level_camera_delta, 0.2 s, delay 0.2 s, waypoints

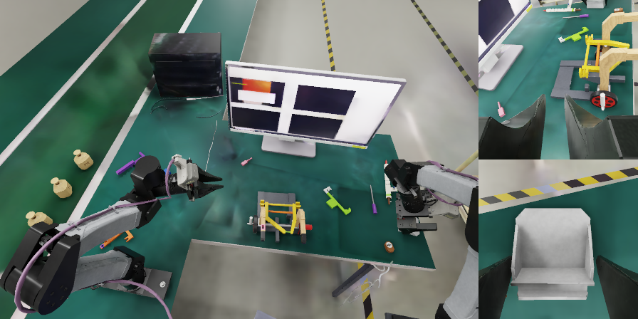R 566 845 387, 53 83 -18, -30 -1 -95, 87. L -59 657 418, 98 2 18, 17 23 -96, 19. Camera 869, 0 79 61, 100 0 0

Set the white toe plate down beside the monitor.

R500499501500501499499 L500500499500500500499
